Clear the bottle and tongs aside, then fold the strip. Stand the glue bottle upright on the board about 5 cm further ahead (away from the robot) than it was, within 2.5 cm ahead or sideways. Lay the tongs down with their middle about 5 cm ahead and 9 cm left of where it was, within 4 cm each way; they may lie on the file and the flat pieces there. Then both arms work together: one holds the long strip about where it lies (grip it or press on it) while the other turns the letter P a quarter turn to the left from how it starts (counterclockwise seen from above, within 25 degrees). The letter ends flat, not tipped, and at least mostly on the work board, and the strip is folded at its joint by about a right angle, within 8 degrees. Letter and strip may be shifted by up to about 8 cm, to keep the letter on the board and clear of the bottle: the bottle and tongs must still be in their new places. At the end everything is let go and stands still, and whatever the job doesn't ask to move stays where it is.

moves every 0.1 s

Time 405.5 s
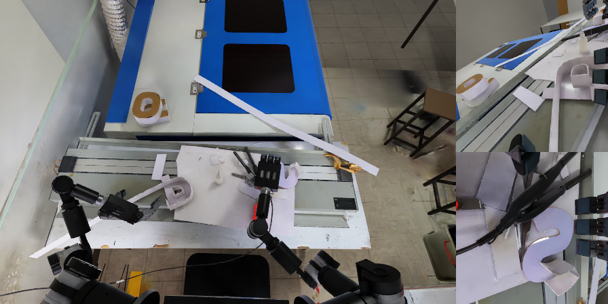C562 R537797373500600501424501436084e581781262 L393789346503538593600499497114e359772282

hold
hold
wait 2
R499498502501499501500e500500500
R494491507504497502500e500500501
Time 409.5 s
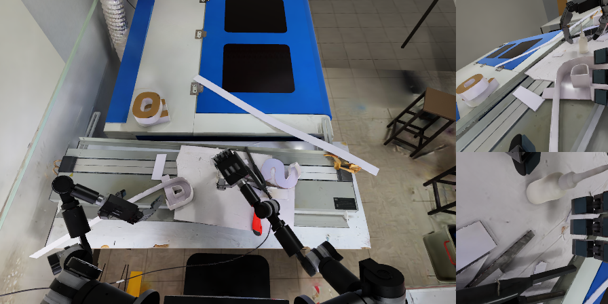C562 R491805374500600500492500400078e581777273 L393789346503538593600499497114e359772282

R493506500
R494504500
R494505500
R497505503500500500484
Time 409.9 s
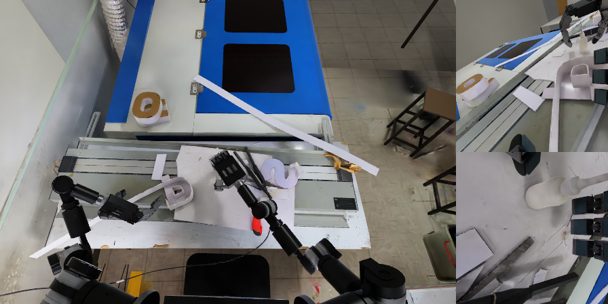C562 R489807374500600500492500400068e580776275 L393789346503538593600499497114e359772282

R501504505500500500484
R502503505
R503502505500500500479
R502502504500500500482
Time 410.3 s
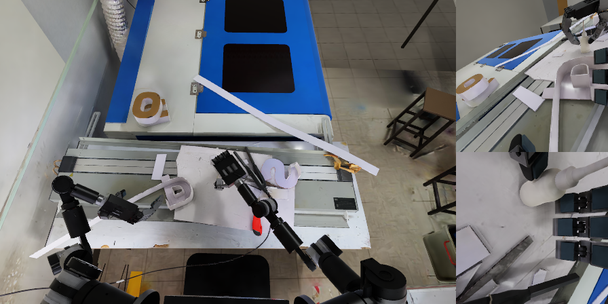C562 R489808376500600500492500400040e581776278 L393789346503538593600499497114e359772282

R502501503
R500501501500500500485
R500501501500500500487
hold
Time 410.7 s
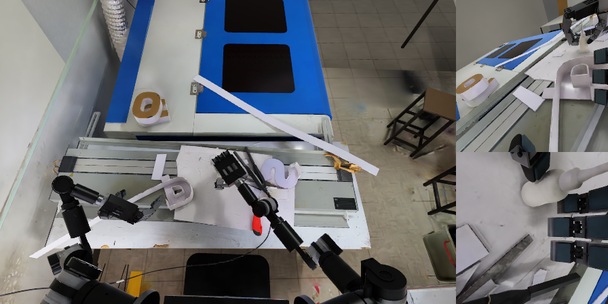C562 R489809377500600500492500400027e582775278 L393789346503538593600499497114e359772282

hold
R499498500
R499496500
R500493500
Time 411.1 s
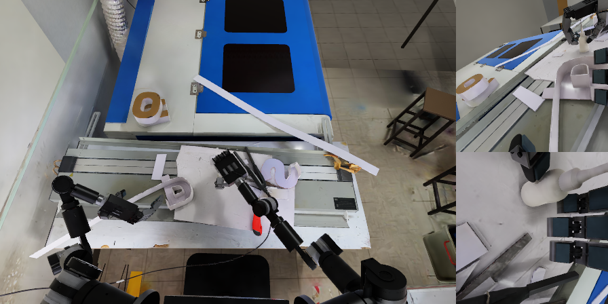C562 R490808377500600500492500400027e581775278 L393789346503538593600499497114e359772282

R500490500
R500491500
R500494500
R500497499
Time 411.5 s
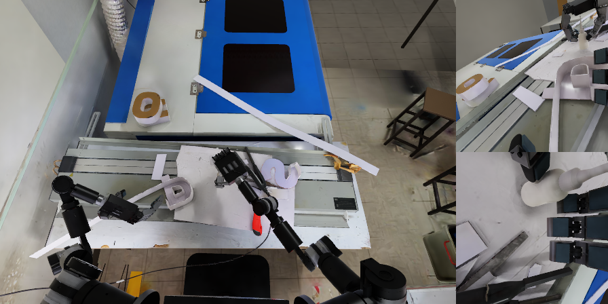C562 R490805377500600500492500400027e580775277 L393789346503538593600499497114e359772282

hold
hold
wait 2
R499500503 L500501501498496499500
R499500506 L499502501495492497500
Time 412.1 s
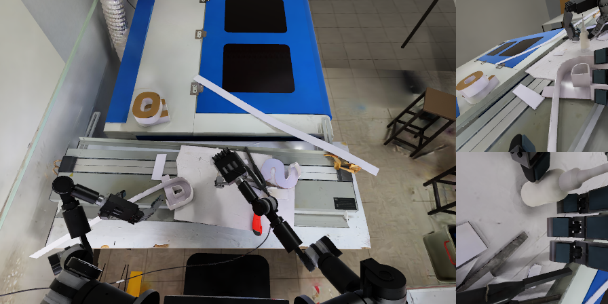C562 R489804377500600500492500400027e580775278 L392790345500540591600498501114e359773281

R499500510 L499503502493488495493e495502490
R498500513 L500504502492485495493e493502487
R498499515 L499504502491484495496
R498499515 L499504502491484494495
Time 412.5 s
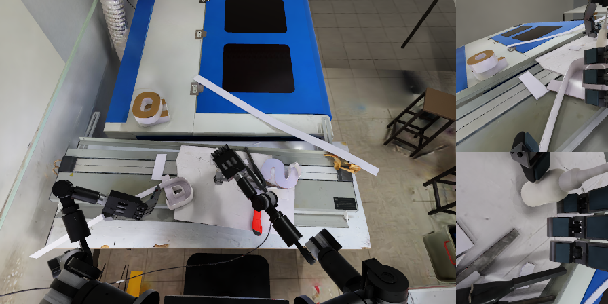C562 R488805383500600500492500400027e580772284 L392791346483552583597493524102e359774278

R499499515 L500504503491484494500
R499499514 L500504502491484494495e503505490
R499503512 L499504502492484495491e501505489
R499507509 L499504502491485495500
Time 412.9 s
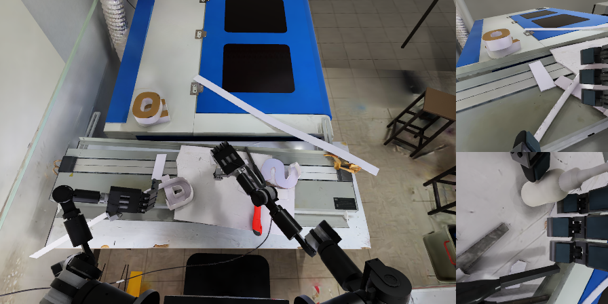C562 R488806387500600500492500400027e581768290 L392793347469565570588491547094e362777274

R500509506 L499504503491484494500
R500508504 L499504503492484494500
R500506502 L499504503491484495492
R500504501 L499504503491484495492
